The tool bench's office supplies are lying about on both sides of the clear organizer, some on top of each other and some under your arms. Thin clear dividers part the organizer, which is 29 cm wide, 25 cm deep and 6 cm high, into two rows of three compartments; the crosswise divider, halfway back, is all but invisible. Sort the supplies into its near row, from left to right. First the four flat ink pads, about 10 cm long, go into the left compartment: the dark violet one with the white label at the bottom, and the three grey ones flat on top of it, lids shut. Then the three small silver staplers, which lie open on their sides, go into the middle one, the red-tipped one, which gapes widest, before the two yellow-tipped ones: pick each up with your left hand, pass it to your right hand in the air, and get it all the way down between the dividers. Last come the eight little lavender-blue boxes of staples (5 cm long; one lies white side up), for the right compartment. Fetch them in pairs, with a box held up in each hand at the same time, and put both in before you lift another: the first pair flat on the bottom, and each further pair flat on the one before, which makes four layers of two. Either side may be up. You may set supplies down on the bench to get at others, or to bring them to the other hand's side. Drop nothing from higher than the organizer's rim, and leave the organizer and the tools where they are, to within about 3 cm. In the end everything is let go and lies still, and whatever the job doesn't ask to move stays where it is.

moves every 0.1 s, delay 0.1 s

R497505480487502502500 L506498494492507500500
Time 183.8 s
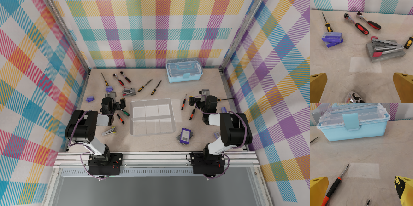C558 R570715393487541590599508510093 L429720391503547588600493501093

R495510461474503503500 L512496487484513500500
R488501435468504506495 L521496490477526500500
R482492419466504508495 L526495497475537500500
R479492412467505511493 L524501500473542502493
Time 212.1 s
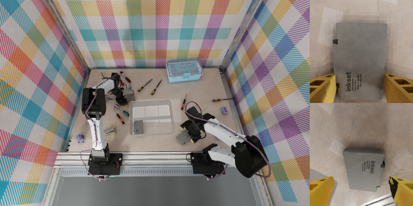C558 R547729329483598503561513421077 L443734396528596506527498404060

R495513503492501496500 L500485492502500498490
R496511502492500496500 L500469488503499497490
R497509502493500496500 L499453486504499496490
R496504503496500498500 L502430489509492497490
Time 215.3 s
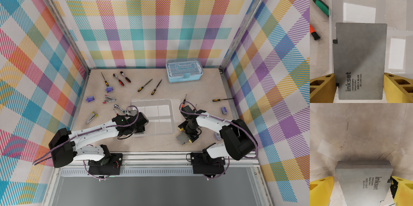C558 R547736330490599491561499421077 L469712336509591541599486509060

hold
L508500502498502498490
L516501505496503497490
L519509506494503499490
L520516505492504502490
R500499500500500500469 L513518503491504504490
R500500500500500500469 L507518500492503505490
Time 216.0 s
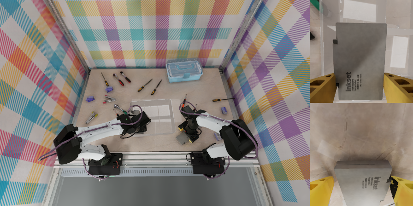C558 R547736330490599491561499421062 L472718337505593536599491509060

R500500500500500500484 L501516497492502506490
R500500500500500500487 L497517495492501508490
R500500500500500501487 L498512496494501506490
R500500500500500501487 L500507496495501504490
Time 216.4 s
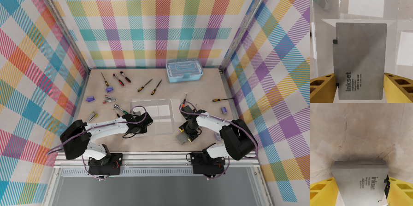C558 R547736329490599491561499421060 L471722337499595532600498509060

R502497495501500503490 L500503496496501502514
R504493490502499506490 L500503497496501502506
R505483485501499506490 L507500500496502499500
R507477479498498505490 L512499502496503496500
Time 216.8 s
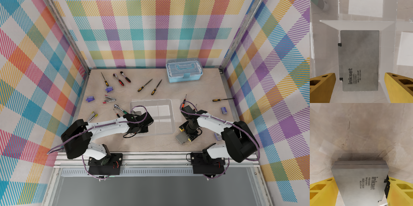C558 R546733330487599495561505421060 L471722337499595533600498510066

R507460479498498504490 L509492501499503495500
R506444483499499504490 L504487498502503495500
R484436500504493505490 L503473495503507494500
R465439510505487504490 L502461493504512494500
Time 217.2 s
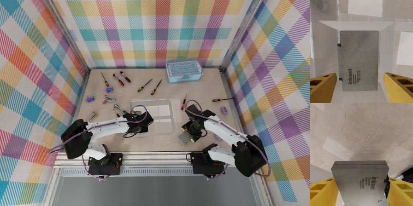C558 R547720327483599498561509421060 L472721338501594533599496509066

R442465516504477501490 L493454503501525493500
R429486521504471499490 L485451511498537494500
R430500517500469495490 L472467526495543499500
R432502515499468494490 L466484531493549505500
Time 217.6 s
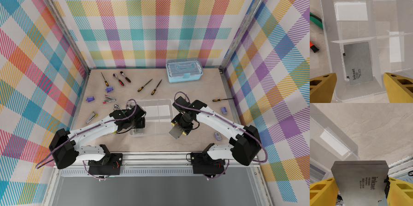C558 R528708331483598495579510439060 L468707343515592537599486493066

R433499516500467494490 L464499532491552510500
R436498513499466493490 L464503532490553511500
R438499512498465492490 L464500534491552511500
R440501512498465491490 L463497535493551510500
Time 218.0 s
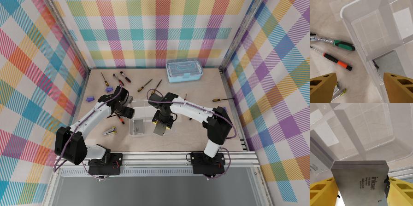C558 R502708336490599488595506468060 L451706358514596524592496460066

R440507513500467493490 L460497536494551512500
R441513514501470495490 L456499536494550515500
R451516514503478498490 L457500536495550515500
R459518515504486501490 L456500538496549515500
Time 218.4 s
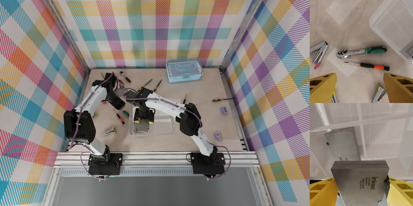C558 R473710343493599488600507501060 L435705377507598516564508424066

R482513509503492499490 L456502540497548515500
R495508506502495498490 L456503543499547514500
R504505503501496497490 L461515541500542512504
R504505503501497497490 L465525539500538510505
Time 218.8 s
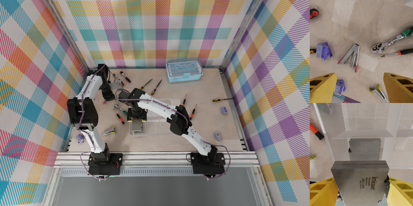C558 R468712345492599489600508505060 L421706391500598518532517407067

R503506503501497498490 L477532523497527506500
R502506504501497498490 L487532512495518502500
R502507503501498498490 L496519505496511500500
R501506503 L500510503498507499500
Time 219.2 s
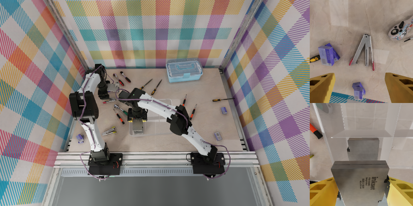C558 R469713345494599489599507507060 L413715397496599514507514401070

R501504502 L500505502499505498500
L500504502499503498500
L501504501498502498500
L501504501498502498500
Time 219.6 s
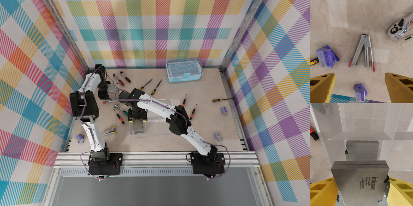C558 R469714345495599489600506508060 L413715398496599514505514401070

L500504502
L501503501
L502501500
L503500499
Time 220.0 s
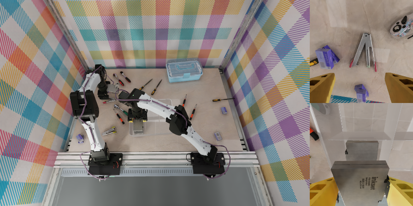C558 R469714345495599489600506508060 L412716398496599513504513401070

L504500499
L503500498
L503501498
L502501498
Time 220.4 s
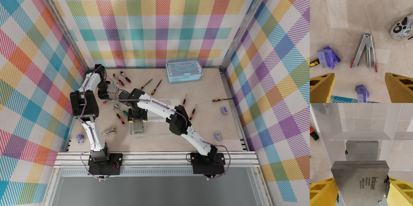C558 R469714345495599489600506508060 L412716399497599514503514401070

L501501498
L501501498
L500500498
L500500498
L500500498
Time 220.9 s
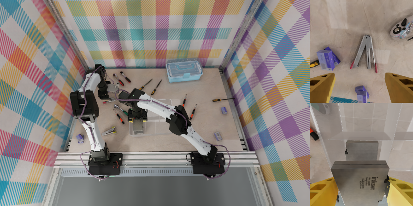C558 R469714345495599489600505508060 L413716399498599513503513401070

hold
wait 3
R498506500500499499490 L500509500499502500500
R498514500499499497490 L499518500497504500500
R497522501498499496490 L498531500494506500500
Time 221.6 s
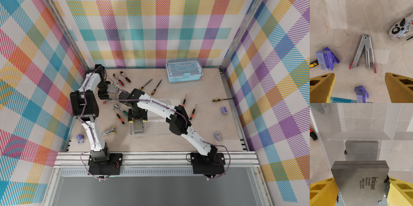C558 R469715345496599489600505508060 L413717398498599512502512401070

R496528501498500495490 L496540500492506500500
R497526501498500495490 L496538500492504499500
R497519501499499497490 L496531502495502500500
R496509501 L496522505498501500500
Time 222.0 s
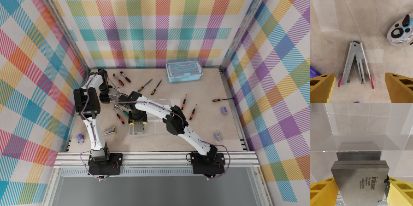C558 R469723345502599486600499508060 L412729396499600500499500400070

R496503502 L497517507499501500500
R496501502 L497511509
R496502501 L498506508
R497502501 L498502506
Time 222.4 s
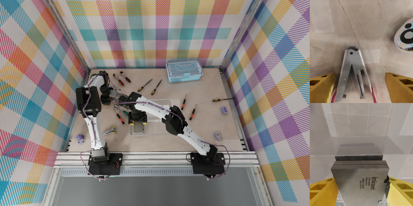C558 R469724345502599485600499508060 L412735396499600496498496400070

R497502501 L498500506
R497501501 L498500506
R498501501 L498500506
L498500506
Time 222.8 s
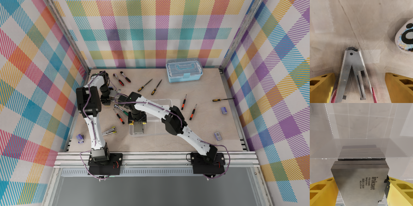C558 R468725346501599486600500508060 L412735396499600496498496400070

L498500505
R501499498 L498500503
R501499498 L499500502
R501499498
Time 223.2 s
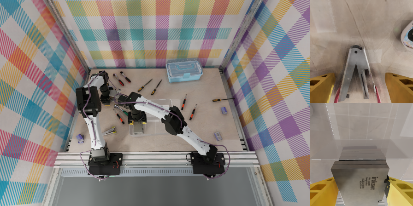C558 R468725346502599486600500509060 L412735398499600498498498400070

hold
hold
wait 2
R501500499499500499514 L500500499500500500460
R501499499499500499506 L500500499500500500460
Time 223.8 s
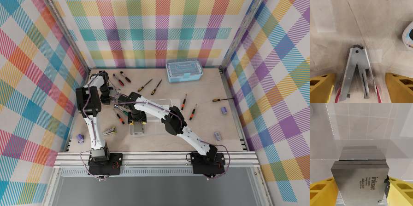C558 R468725346502599486600499509062 L411735398499600498497498400052

L500500499500500500472
R503506498 L500500499500500500486
R503506499 L500500499500500500486
R502504499 L500500499500500500486
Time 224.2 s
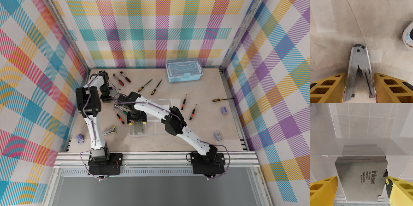C558 R468724345502599487600500509066 L411735398499600499497499400038

R501502500
R501502500
hold
R498485503503500505500
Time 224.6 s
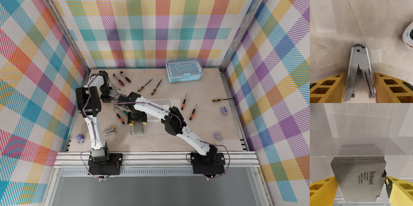C558 R468724345503599486600498509066 L411735398499600499497499400038

R496469506506498509500
R500447520518492516500 L503485492501500499490
R503425535529486522500 L506469487503499498490
R516419542539478524500 L524441482506498489490
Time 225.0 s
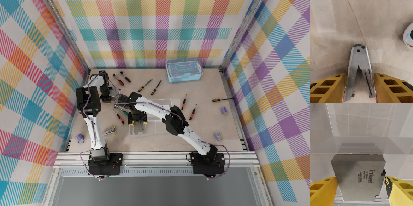C558 R471721345501600491599501516066 L412734396500600498497498400038

R522423546545472525500 L541414484509497482490
R533440544546469523494 L560407481507496471490
R534453543545468522494 L573414475502495464490
R530458537543466526495 L584436472495497458490
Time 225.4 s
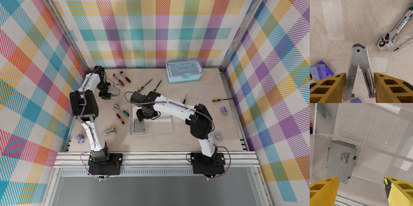C558 R485707349486598516591506542062 L420714394515598509500509400038

R526454532542464530500 L589452468489499456490
R522447528542462535500 L589458472490500455490
R518441525542460539500 L587456478493501454490
R509437522542459542495 L586455480497501453490
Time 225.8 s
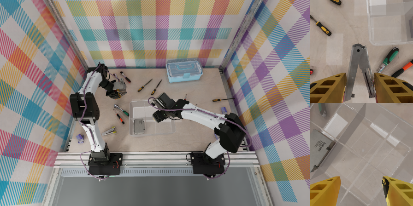C558 R506705355457584534569506572058 L445703388556583503502502400038

R502434517541458544495 L585454484500502452490
R494435514539458545500 L584451489505502452490
R492436511537457546500 L584448494509503451490
R492434508535458546500 L583443490512505451490
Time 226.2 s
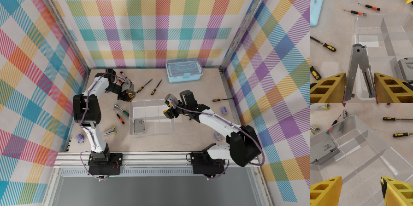C558 R513700361427559534547508588054 L466698382581559500502498400038

R494436506533459545500 L581436485515507451490
R494440505528462541494 L574443477513506453490
R494442504525466536494 L571450468510504453490
R493459504515476527500 L566475465502504463490
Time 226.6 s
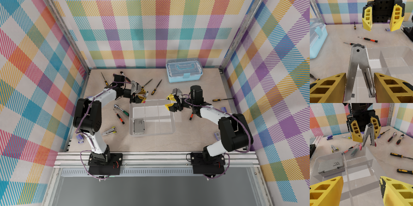C558 R512692369403518514515507599048 L485694380596527503503502400038

R494473507508485519500 L563496461494504470490
R497472504509490513500 L553497462494505475490
R500469501511494509500 L541498468494504480490
R502465498513495507500 L527493476496502484490
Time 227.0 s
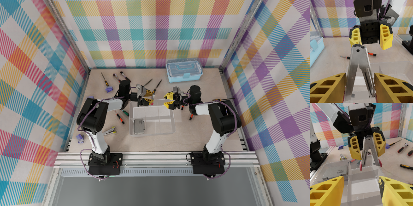C558 R510694371400506505505512599048 L496696374599514500500498400038

R503468498513496506500 L515482490501500488490
R503472498511497505500 L507473503506498491490
R503475499510498504500 L505478504506497493490
R502478499509498503500 L503485504504497496490
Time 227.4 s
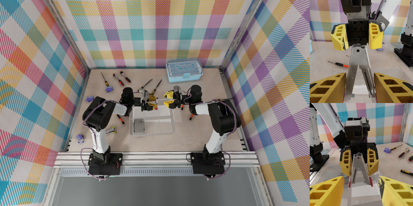C558 R510691371400503502503509600048 L501697369600505496496493400038

R502482499508499502500 L503488504504497497490
R501486498507499502500 L502491503503498498490
R501490498505500501500 L502493503503498498490
R500494499 L502495501
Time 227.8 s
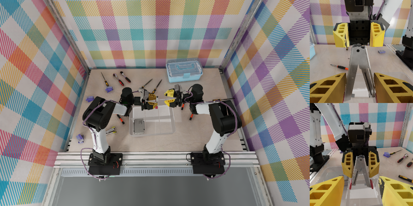C558 R510687371400500501501503600048 L501694369600503498498495400038

L502497500
L502499499
R500503501
R500503501
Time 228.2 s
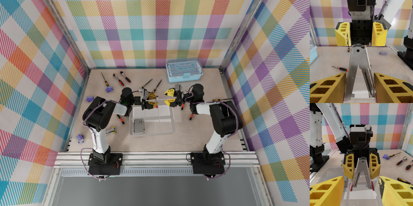C558 R511685370400500501501500600048 L501693370600501499499497400038

R500503501
R500503501
R500503501
R500503501
R500502501
hold
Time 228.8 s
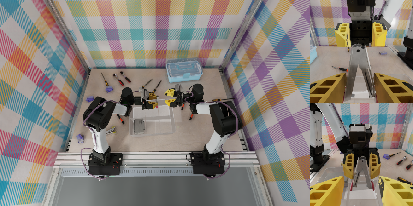C558 R511685370400500501501501600048 L501693370600501499499497400038

hold
hold
hold
R487502504500503500500
R475504508500505500500
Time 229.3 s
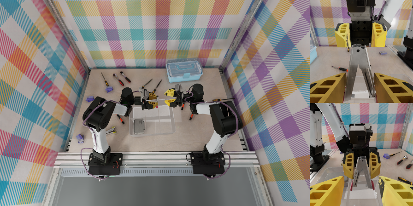C558 R511685371400500501501501600048 L501693370600501499499497400038

R469505508500505500500
R466507505
R473510504498501500500
R478509503498499500500
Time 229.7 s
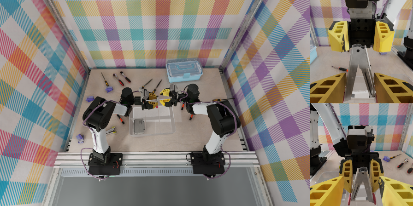C558 R502685370400500502502500600048 L501693370600501499499497400038

R485507503
R490506503
R494507503
R495507504
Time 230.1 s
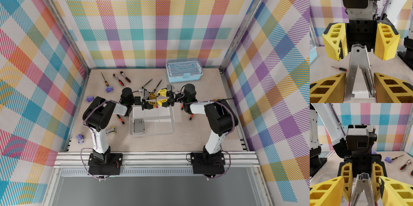C558 R499685370400500500500500600048 L501693370600501499499497400038

R495507503
R495507503
R495506503
R497502502
R498498501
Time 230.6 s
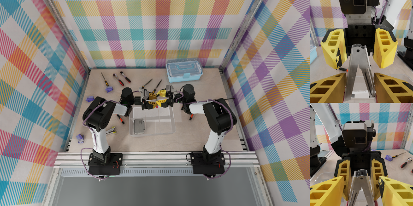C558 R498688371400501501501502600048 L501693370600501499499497400038

R500497500
R500498500
hold
hold
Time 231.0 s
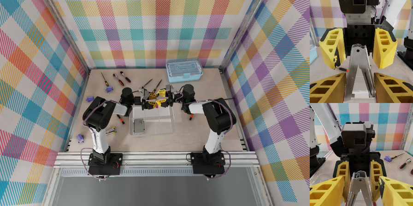C558 R498687371400500501501501600048 L501693370600501499499497400038

hold
hold
R500500499500500500463
R500500499500500500463
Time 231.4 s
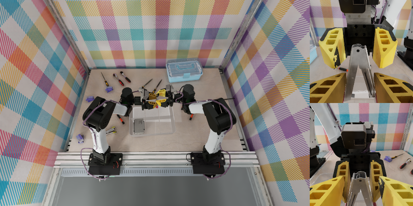C558 R498687371400500501501501600039 L501693370600501499499496400038

R500500500500500500482
R500500500500501500486
R500500500500501500486
R500500500500500500486
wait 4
L500500500500501500521
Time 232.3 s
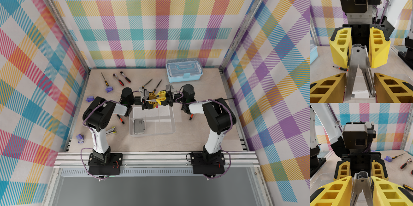C558 R498687371400500501501501600026 L501693370600502500500496400038

L500500500500501500521
L500500500500501500516
hold
hold
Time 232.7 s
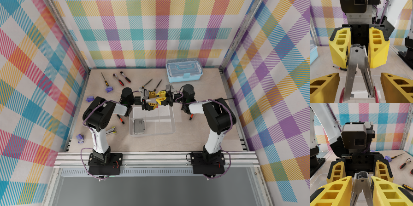C558 R498687371400500501501501600026 L501693370600502500500497400058

hold
L500499498
L500499497500502500500
R500503499499500498490 L481506494497504502500
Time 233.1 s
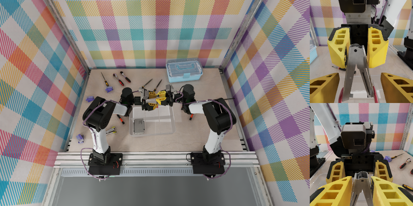C558 R498687371400500501501501600026 L501693370600502499499497400058

R500507500498500497490 L463513491495506505500
R516517501494508491490 L438522476488501514500
R531526502491515485490 L419527463483494522500
R534533495490526473490 L419520452490490535500
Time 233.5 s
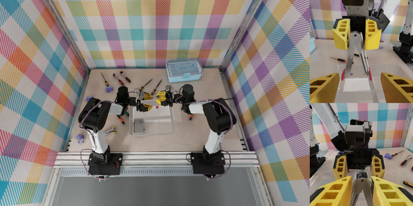C558 R499690371400505505505506600026 L487696368599511499500491400058

R531538490490534462490 L421521447494488548500
R522530487489538460490 L417524446494484557500
R517527486486539461490 L409518448499480565500
R519531484481540464490 L401516443499481570500
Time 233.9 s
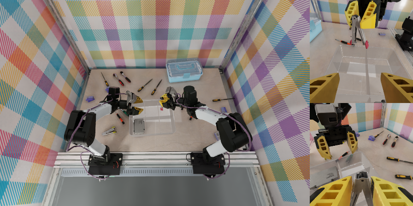C558 R503691368413534535539505592026 L474697363593536511515492401058

R523531486479541466490 L400520436496482571500
R521528486476542469490 L403534433489484567500
R518524484475542471490 L409546435484486560500
R514523482473541476490 L415549445482487552500
